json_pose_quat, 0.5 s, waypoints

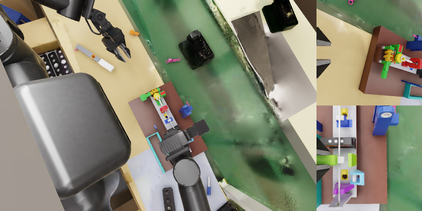R 254 -100 155, 10 0 -100, -3 -100 0, 16. L 238 334 151, 16 -59 -79, -97 -26 0, 22. Camera 192 -67 973, 8 16 -98, 88 -48 0
{"right": {"position": [0.254, -0.100, 0.155], "rotation": [0.001, 0.999, -0.013, 0.049], "gripper": 0.016}, "left": {"position": [0.238, 0.334, 0.151], "rotation": [0.197, 0.751, -0.576, 0.256], "gripper": 0.022}}

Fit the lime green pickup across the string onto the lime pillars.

{"right": {"position": [0.260, -0.101, 0.153], "rotation": [0.003, 0.999, -0.013, 0.052], "gripper": 0.000}}
